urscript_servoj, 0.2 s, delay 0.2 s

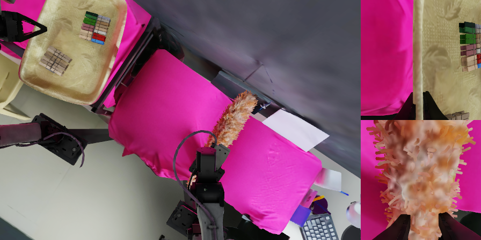R joints 32 76 37 -37 9 31, 219 -207 321, 28 -1 -96, 0 -100 1, 21. L joints 38 87 93 -85 45 16, 294 390 565, 54 -47 -70, 11 -78 62, 5. Camera 264 -54 1208, 3 1 -100, 53 -85 1
servoj([0.5507, 1.3326, 0.6402, -0.6410, 0.1558, 0.5331]) # right
rq_move(196) # right
servoj([0.6657, 1.5193, 1.6147, -1.4798, 0.7858, 0.2790]) # left
rq_move(241) # left

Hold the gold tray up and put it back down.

servoj([0.5430, 1.3165, 0.6696, -0.7045, 0.1324, 0.5086]) # right
rq_move(255) # right
rq_move(255) # left
